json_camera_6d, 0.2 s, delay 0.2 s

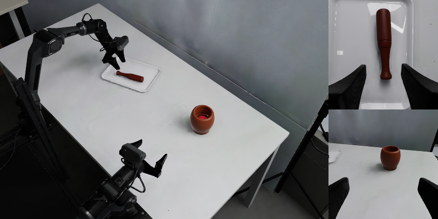R -44 143 1128, 55 -49 68, 83 43 -36, 100. L -216 -225 1567, 39 73 56, -40 68 -61, 51. Camera 1132, 0 -65 -76
{"right": {"position": [-0.044, 0.143, 1.128], "rotation": [0.114, -0.761, -0.639, 0.826, 0.430, -0.364], "gripper": 0.100}, "left": {"position": [-0.216, -0.225, 1.567], "rotation": [0.830, -0.013, -0.558, -0.400, 0.683, -0.611], "gripper": 0.051}}

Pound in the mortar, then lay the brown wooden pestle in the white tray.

{"right": {"position": [-0.044, 0.143, 1.128], "rotation": [0.114, -0.761, -0.639, 0.826, 0.430, -0.364], "gripper": 0.100}, "left": {"position": [-0.218, -0.229, 1.562], "rotation": [0.832, 0.000, -0.555, -0.406, 0.681, -0.609], "gripper": 0.051}}
